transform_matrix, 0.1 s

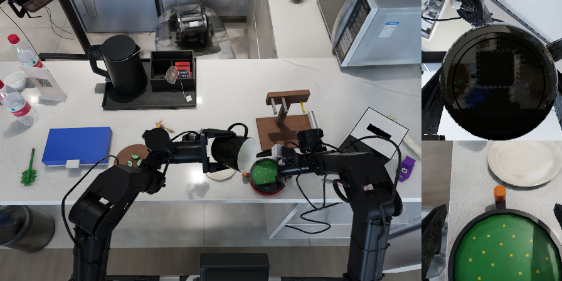R 364 -117 62, 2 89 -46, 99 -7 -8, 100. L 346 -19 241, 4 -100 4, 58 6 81, 83. Camera 2 28 918, 48 1 -88, 1 -100 0
right matrix: 0.105 0.994 0.025 0.364 0.451 -0.070 0.890 -0.117 0.886 -0.082 -0.456 0.062; gripper: 0.100
left matrix: 0.812 0.582 0.041 0.346 0.007 0.060 -0.998 -0.019 -0.584 0.811 0.044 0.241; gripper: 0.083

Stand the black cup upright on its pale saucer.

right matrix: 0.132 0.986 0.103 0.355 0.445 -0.152 0.883 -0.112 0.886 -0.071 -0.459 0.095; gripper: 0.101
left matrix: 0.812 0.583 0.040 0.345 0.006 0.059 -0.998 -0.019 -0.584 0.811 0.045 0.241; gripper: 0.042
